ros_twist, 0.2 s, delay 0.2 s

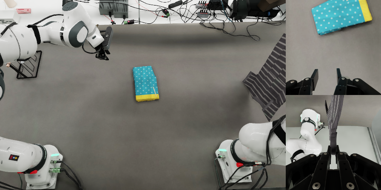R 371 -737 531, -69 -1 -72, 0 -100 2, 11. L 548 180 205, 0 -25 -97, -98 17 -4, 40. Camera -66 -7 1043, 39 -2 -92, -3 -100 1

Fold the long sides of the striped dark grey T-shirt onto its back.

right_twist: {linear: {x: 0.000, y: 0.000, z: 0.000}, angular: {x: 0.00, y: 0.00, z: 0.00}}
right_gripper: {position: 0.000}
left_twist: {linear: {x: 0.000, y: 0.000, z: 0.000}, angular: {x: 0.00, y: 0.00, z: 0.00}}
left_gripper: {position: 0.039}
